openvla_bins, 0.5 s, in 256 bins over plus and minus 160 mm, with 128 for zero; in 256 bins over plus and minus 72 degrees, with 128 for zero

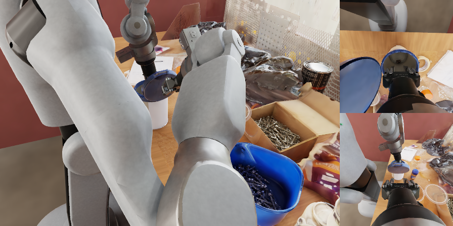R 1 -65 785, -31 19 93, 90 -26 35, 41. L -46 -54 993, 20 73 66, -39 -55 73, 43. Camera 653, 0 -80 -60

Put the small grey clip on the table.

128 128 128 128 128 128 101 134 160 155 131 132 122 105
